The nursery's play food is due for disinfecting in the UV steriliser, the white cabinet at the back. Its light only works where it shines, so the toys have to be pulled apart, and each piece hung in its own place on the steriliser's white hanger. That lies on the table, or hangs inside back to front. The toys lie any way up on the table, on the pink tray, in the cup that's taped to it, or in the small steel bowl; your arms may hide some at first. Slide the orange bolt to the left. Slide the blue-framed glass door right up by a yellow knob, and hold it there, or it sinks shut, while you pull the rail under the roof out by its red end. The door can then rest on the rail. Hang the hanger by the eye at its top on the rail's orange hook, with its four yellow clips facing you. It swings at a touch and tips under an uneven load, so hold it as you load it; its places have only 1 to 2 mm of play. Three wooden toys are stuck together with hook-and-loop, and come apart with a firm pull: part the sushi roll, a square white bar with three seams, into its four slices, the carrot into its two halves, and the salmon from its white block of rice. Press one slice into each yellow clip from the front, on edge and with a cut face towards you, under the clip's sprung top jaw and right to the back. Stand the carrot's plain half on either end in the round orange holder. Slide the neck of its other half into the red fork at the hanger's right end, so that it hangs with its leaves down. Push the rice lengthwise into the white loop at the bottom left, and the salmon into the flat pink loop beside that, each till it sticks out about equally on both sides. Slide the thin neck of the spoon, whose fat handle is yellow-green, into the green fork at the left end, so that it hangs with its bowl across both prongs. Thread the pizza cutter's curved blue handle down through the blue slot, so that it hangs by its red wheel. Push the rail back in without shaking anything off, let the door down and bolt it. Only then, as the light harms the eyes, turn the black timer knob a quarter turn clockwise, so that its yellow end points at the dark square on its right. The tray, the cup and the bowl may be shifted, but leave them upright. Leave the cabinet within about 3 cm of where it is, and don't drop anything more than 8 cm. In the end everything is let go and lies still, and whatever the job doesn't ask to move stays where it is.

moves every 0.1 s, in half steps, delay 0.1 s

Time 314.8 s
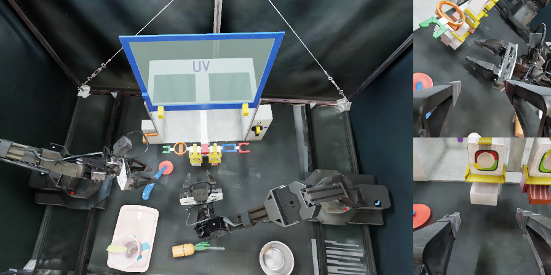C567 R495731311482524595598497519061 L458707299582557508456555571051

R527476481498454492500 L473564477492476538500
R529476479494452494500 L471568485502476540500
R531476478492452496500 L471570489508476540500
R533478478488454499500 L474570497516476537500
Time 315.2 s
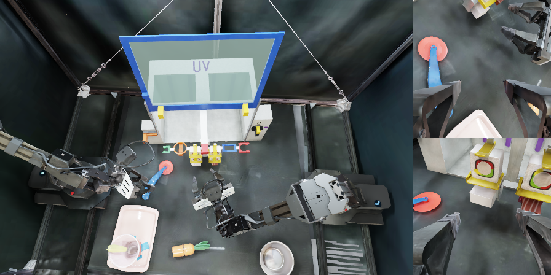C567 R499726307457528586589496545061 L453719294565575515435545561051

R535480478486454497500 L474568503520476537500
R539482480484456497500 L474566509526476535500
R541482482482458499500 L475564513530476533500
R545484486480460499500 L475560517534480530500
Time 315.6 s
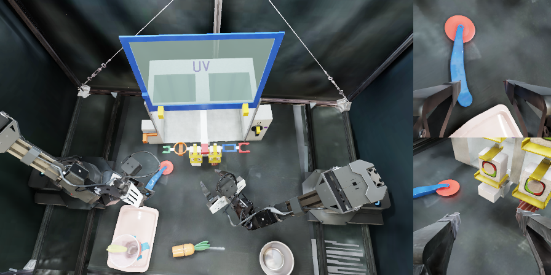C567 R504721303436536568574503568061 L448732294544584532419522555051

R548484490478462499500 L477558519535482528500
R552484489476462499500 L481544519529486523500
R553484487476462499500 L487532517523488517500
R559482487478462497500 L493514514514492507500
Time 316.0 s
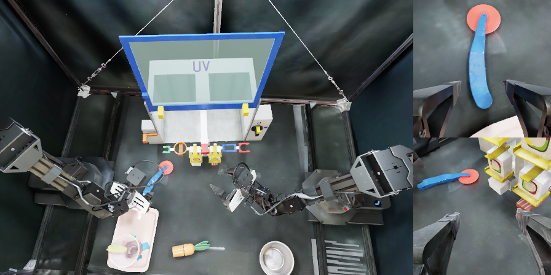C567 R511715300421542545556517581061 L444741295529583548414502550051

R563482485478462495500 L497504512510496504500
R571482487480462491500 L498498510506498502500
R575480484483462489500 L500496510
R577482484489464483500 L501496512
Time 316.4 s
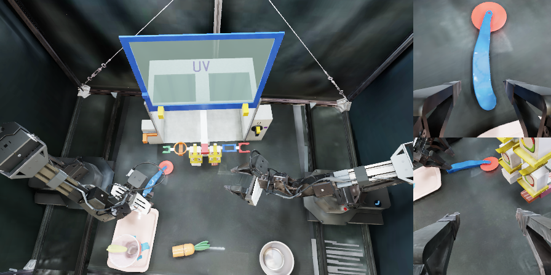C567 R522707297414546520535528589061 L444742295528582550413499549051

R577484484495466476500 L500496510
R567490483501470474500 L500496510
R552504491507480472500 L500496510
R550502496515480469500 L500496510
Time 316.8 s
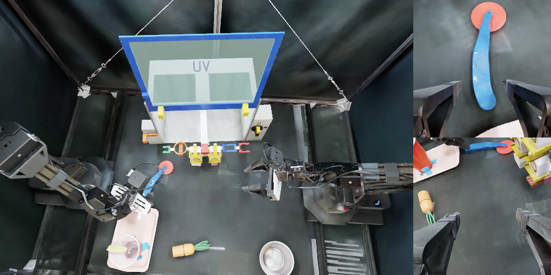C567 R534702294416555503523528593061 L444742295528582550413500549051

R532500500513486477500 L500496510
R530496499513486475500 L500498510
R528496495513486473500 L500500506
R526496495511488473500 L500500506
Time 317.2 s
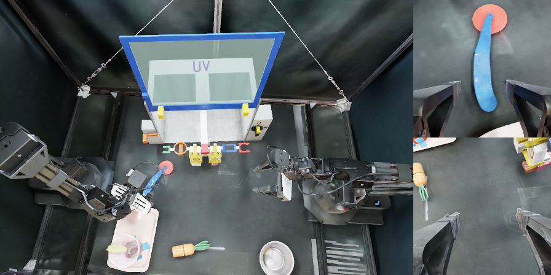C567 R540700294423564502517518597062 L444742296527582551413499549051

R522498495511490473500 L500498504
R516500491509488476500 L500498504
R512502489509488478500 L500500504
R512502489507490480500
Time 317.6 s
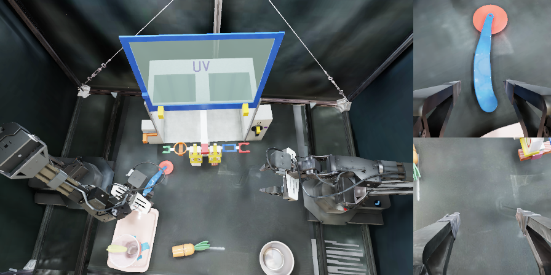C567 R545698294433574503512508599062 L444742296527582551413498549051

R506504492505494486500 L500500504
R506506492505494484500 L500500504
R506504492505492484500 L500500504
R506506492505492482500
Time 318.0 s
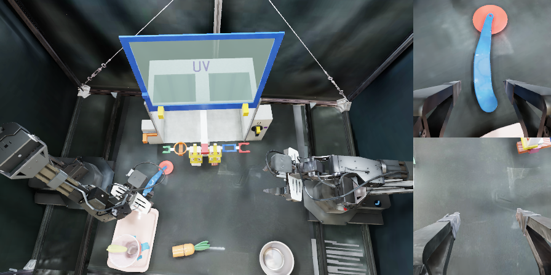C567 R548697293438578504509502600062 L444742296527582551413498549051

R500508494503496486500 L498500504
R498512492501496488500
R494512492500498492500
R492512494498498494500
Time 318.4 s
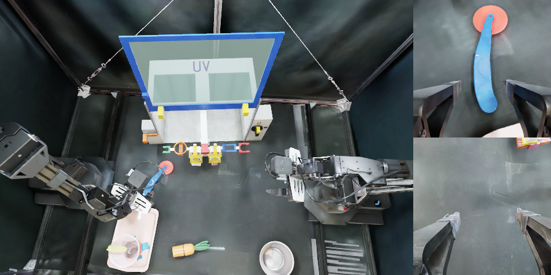C567 R549696293441580506508499600062 L444742296527582551413498549051

R492512494498498494500
R492512494498498494500
R492512496498500494500
R492512494498500494500
R492512494498498494500
R492512494498498494500
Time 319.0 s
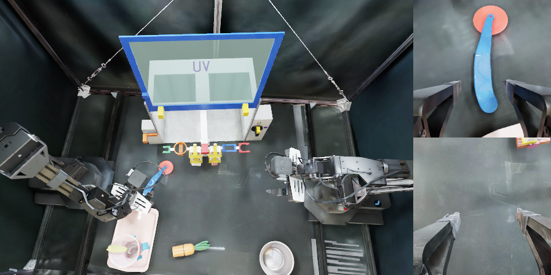C567 R549696293441580506508499600062 L444742296527581551413498548051

R492512494498498494500
R492512494498498494500
R490512494
R492512494498498494500
R492512494498498494500
R492512494498498494500
R492512494498498494500
R490512494
R492512494498498494500
R492512494498498494500
R492512494498498494500
R492512494498498494500
R492512494498498494500
R494510496
R496506498
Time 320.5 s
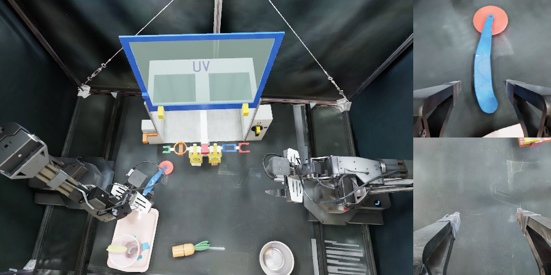C567 R548698292443582505507500600062 L444742296527581551413498548051

hold
hold
hold
L502506506
L504510510
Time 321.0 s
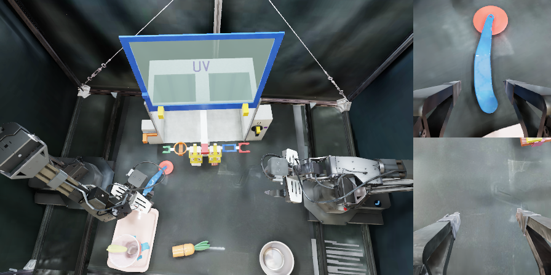C567 R548698292443582504507500600062 L444742296527581551413499549051

L509520516
L509524516
L507524516
L505520514502502500500
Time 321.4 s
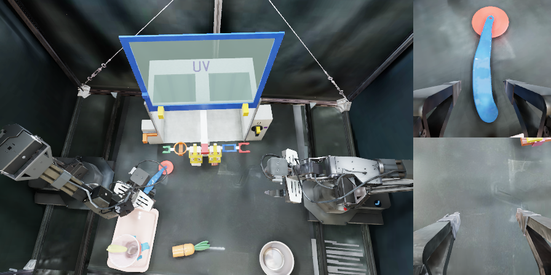C567 R548698292443582504507500600062 L446745299527582551413499548051

L502514508
L502512508
L502514510
L503516512
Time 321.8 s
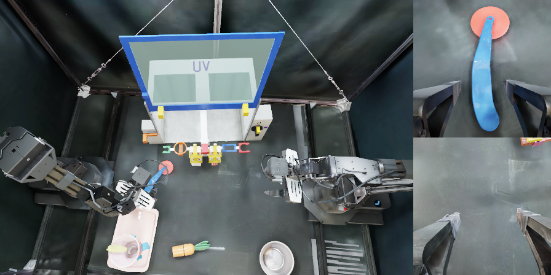C567 R548698292443582504507500600062 L447747300528581551413499549051

L502516510
L500510508
L500506504
L498504502
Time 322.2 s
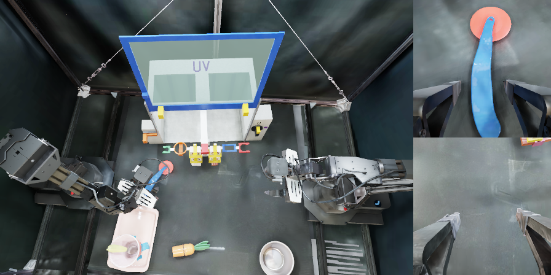C567 R548698292443582504507500600062 L447748302528581551413499549051

L498504502
L498504502
L498504502
L496504502
L496504500
L496504502
L498504500
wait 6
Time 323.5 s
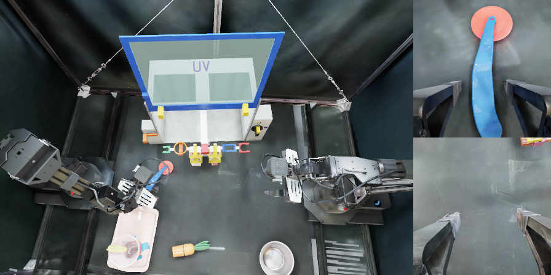C567 R548698292443582504507500600062 L447749302528581552413499549051

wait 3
L500502500
hold
L500504500
hold
hold
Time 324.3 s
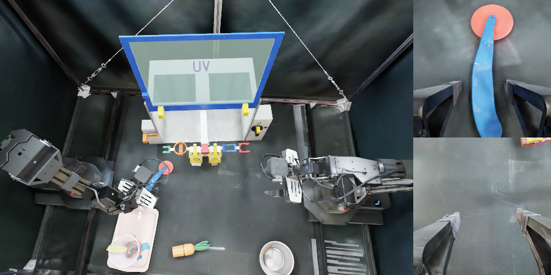C567 R548698292443582504507500600062 L447749302528581552413499549051

L498500502500500500460
L500500500500500498460
L502498500500500498462
L502498500500500500475
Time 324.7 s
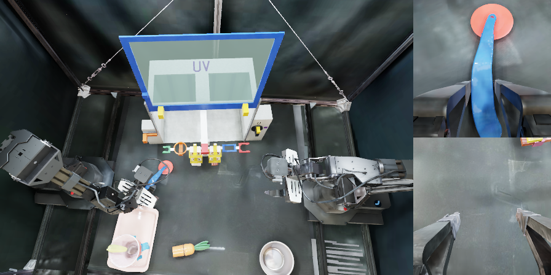C567 R548698292443582504507500600062 L447750302528581552412499548025

L500500500500502500475
L502498500500502500475
L500492500
L502484498
L504466496
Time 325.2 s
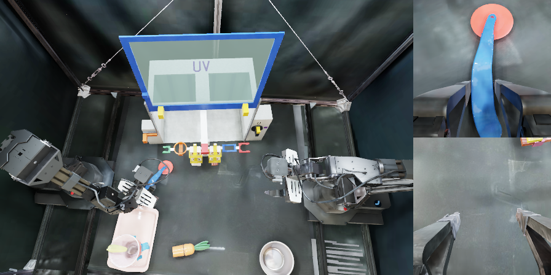C567 R548698292443582504507500600062 L447749302527581552413498549025

L508448492
L512452491
L512462491
L510476492
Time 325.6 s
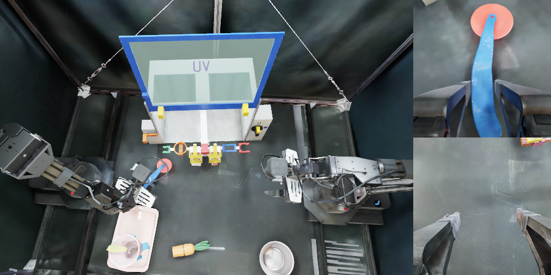C567 R548698292443582504507500600062 L446743302527581552413497549025

L510484492
L510490492
L510492494
L510492494
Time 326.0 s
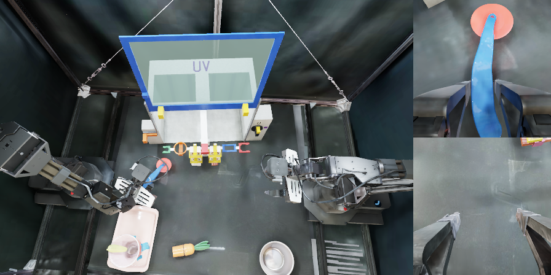C567 R548698292443582504507500600062 L447742302527581552412498548025

L508494496
L508494494
L508494496
L508494496
L508494496
L508494496
L506496496
L506496496
L506496496
L506496496
L506496496
L506496498
L506496496
L506496496
L504496498
L504496498
L504496498
L506496498
L504496498
L504496498
R498498496496502506478 L515488489504500494490
R494498496492504510478 L527480481508500490490
